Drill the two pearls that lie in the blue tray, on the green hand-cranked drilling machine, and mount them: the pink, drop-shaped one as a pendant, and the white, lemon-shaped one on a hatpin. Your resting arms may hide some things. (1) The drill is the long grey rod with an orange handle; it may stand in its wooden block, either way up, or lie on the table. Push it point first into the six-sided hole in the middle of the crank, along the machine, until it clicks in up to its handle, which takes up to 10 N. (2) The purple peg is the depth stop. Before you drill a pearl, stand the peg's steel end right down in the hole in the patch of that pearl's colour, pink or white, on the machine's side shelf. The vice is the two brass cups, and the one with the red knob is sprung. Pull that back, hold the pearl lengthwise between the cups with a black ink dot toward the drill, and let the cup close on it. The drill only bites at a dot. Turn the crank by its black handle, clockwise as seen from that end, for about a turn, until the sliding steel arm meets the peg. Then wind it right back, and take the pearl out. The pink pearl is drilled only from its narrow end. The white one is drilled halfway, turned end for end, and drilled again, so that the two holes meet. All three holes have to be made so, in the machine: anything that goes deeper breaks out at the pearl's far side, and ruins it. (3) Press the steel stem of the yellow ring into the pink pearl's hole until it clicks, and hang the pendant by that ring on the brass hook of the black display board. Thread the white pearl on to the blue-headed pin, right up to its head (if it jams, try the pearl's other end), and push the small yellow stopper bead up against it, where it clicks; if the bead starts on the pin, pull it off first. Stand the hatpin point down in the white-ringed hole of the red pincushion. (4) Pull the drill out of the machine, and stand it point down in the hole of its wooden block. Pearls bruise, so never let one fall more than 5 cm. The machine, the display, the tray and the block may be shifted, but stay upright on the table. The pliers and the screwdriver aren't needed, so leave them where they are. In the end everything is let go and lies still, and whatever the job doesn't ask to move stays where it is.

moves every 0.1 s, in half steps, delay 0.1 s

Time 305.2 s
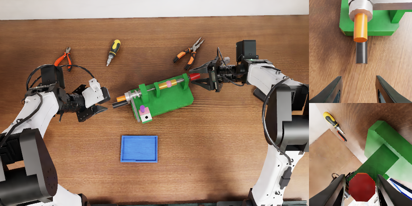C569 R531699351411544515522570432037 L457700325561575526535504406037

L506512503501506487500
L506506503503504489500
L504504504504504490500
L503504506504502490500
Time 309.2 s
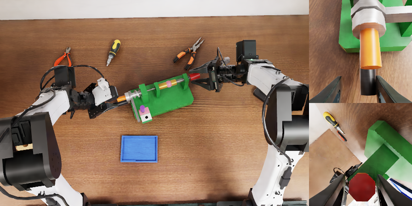C569 R531699351411544515522570432037 L465706331569568527532505405037

L510530482487498501500
L510528482489500500500
L507528482490500501500
L507526482490500501500
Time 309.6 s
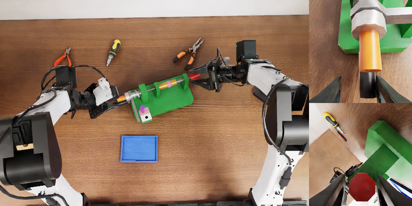C569 R531699351411544515522570432037 L466707331569568526532504405037

L507522484490500501500
L504514490494500500500
L501508496
hold
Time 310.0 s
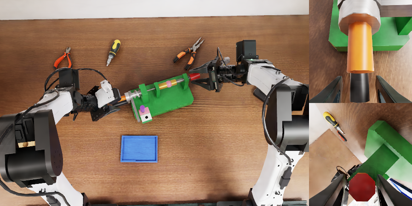C569 R531699351411544515522570432037 L467710329568569523532500405037

hold
hold
L500500500500500500471
L500500500500500500471
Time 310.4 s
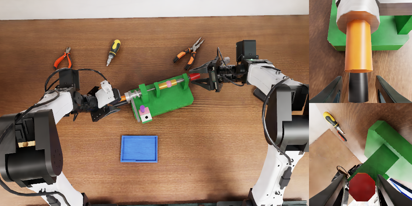C569 R531699351411544515522570432037 L467710328568569523532500405029

L500500500500500500487
L500500500500500500490
L500500500500500500490
L499500499500500500490
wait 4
L497498508
L494496520
L490488535
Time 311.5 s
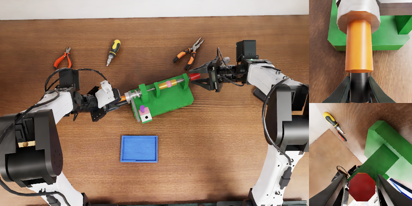C569 R531699351411544515522570432037 L467710329568569523532500405019

L486480551
L484462564
L486446573508500503490
L490432569511500503490
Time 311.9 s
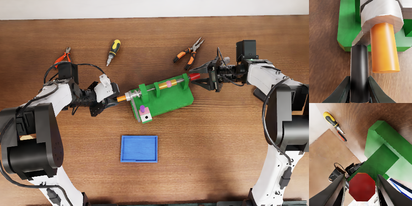C569 R531699351411544515522570432037 L466709333569570520532495405019

L496420561513500501490
L504422538510500501490
L510424524508500500490
L516422510511500500490
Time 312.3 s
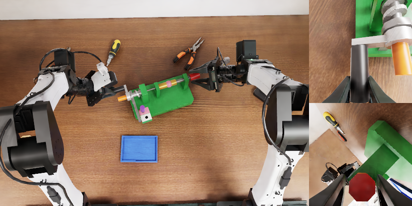C569 R531699351411544515522570432037 L464702338568570520532495405019

L520416500513500501490
L524414485511500500490
L530426468507500499490
L533448453
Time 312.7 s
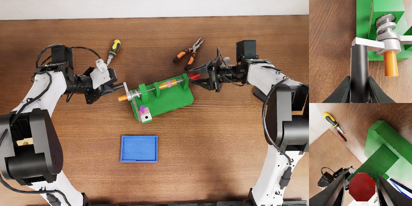C569 R531699351411544515522570432037 L465695337567570523532500405019

L534464444
L533484436
L531500432496500496490
L530516431494500494490
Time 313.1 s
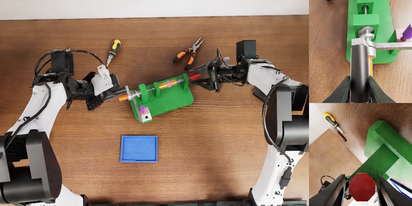C569 R531699351411544515522570432037 L468689330567570526532504405019

L524530431492500494490
L517540441490500496490
L510544453
L503540469
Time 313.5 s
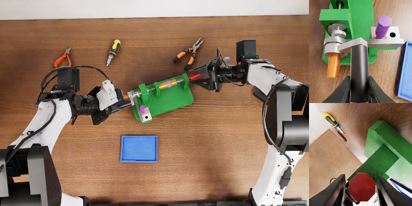C569 R531699351411544515522570432037 L472695321569569524532500405019

L499540473
L496542482
L494548489
L492552500493500501490
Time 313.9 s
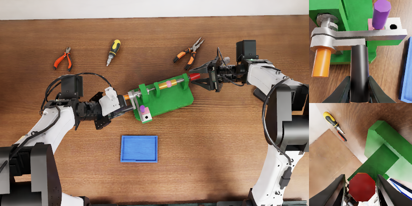C569 R531699351411544515522570432037 L473700320569568526532503405019

L489552511493500501490
L486542523494500503490
L483532528
L484524530
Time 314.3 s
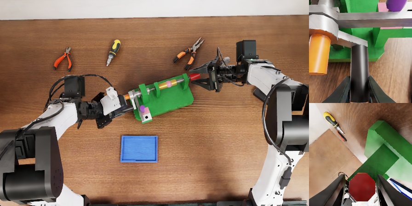C569 R531699351411544515522570432037 L472707322569568524532500405019

L487516530
L489510528
L491506528
L491502528
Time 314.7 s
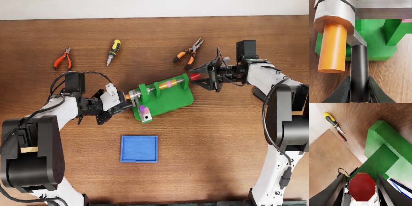C569 R531699351411544515522570432037 L471709326570568523532499405019

L491502528
L490500530
L491500531
L493500527
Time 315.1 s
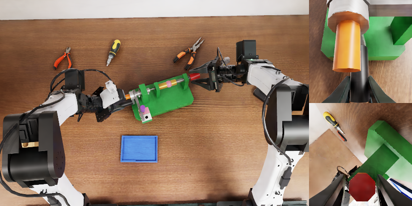C569 R531699351411544515522570432037 L471710328570568523532499405019

L494498523
L494498520
L494498520
L494498520
L494498520
L494498520
L494498520
L494498520
L494498525
L491496531
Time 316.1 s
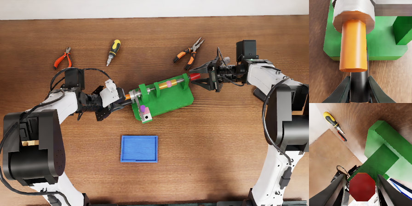C569 R531699351411544515522570432037 L471710329570568522532498405019

L491494534504500504490
L493494532506500506490
L491494531508500506490
L491494531508500506490
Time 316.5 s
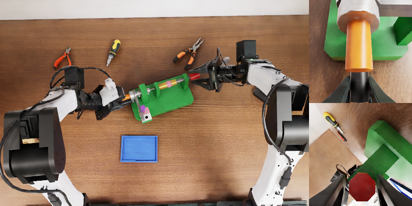C569 R531699351411544515522570432037 L471710329570568521532496405019

L493494530508500506490
L493494530508500506490
L493494530508500506490
L493494530508500506490
L493494530508500506490
L500496503508500506490
L509498477508500506490
L513496465507500507490
L519490453
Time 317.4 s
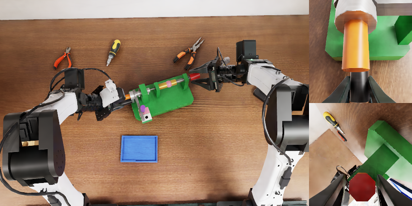C569 R531699351411544515522570432037 L471710328569568524532500405019

L519476456
L523464458
L520448469
L517436480
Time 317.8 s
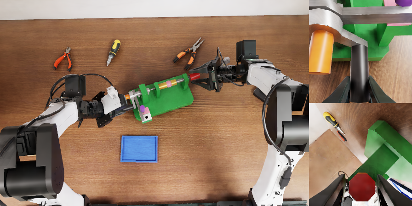C569 R531699351411544515522570432037 L472707322568569524532501405019

L511428494
L506422509
L500422523
L494418534508500497490
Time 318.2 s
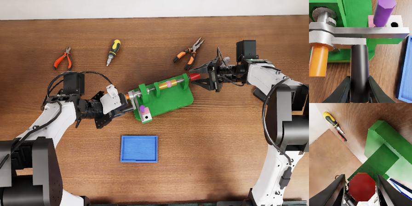C569 R531699351411544515522570432037 L473700319567571521532497405019

L487420547511500497490
L481422555514500497490
L477436562517500497490
L473452566516500496490
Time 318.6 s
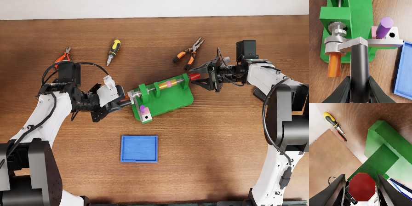C569 R531699351411544515522570432037 L471692322567572519532494406019

L470470566514500497490
L467484566513500496490
L470504555508500497490
L472516545504500496490
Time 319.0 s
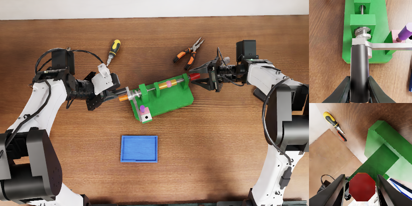C569 R531699351411544515522570432037 L468690331567571522532499405019

L473530535
L474542531
L479552518
L483558508
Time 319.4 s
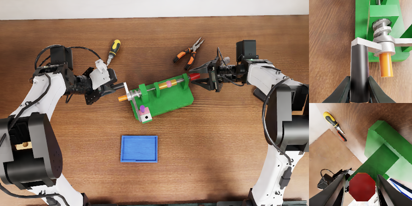C569 R531699351411544515522570432037 L465695338568570523532500405019

L489560494
L493560484
L500556475
L503552469
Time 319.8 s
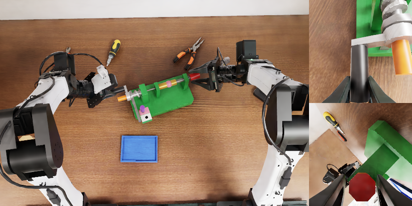C569 R531699351411544515522570432037 L464705337568570524532500405019

L503532477
L504524482
L503522486
L503526480
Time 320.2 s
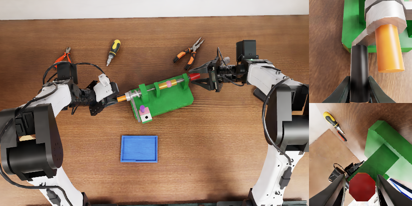C569 R531699351411544515522570432037 L466709333569568523532499405019

L501526482
L503520480
L506516477496500504490
L507514479496500504490
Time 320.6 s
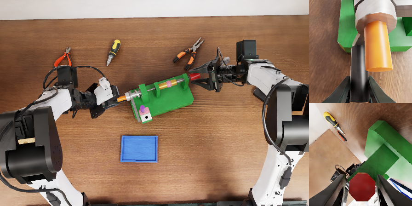C569 R531699351411544515522570432037 L466710331570567525532502405019

L506508477496500504490
L507500473494500506490
L506500477494500506490
L503500486497500506490
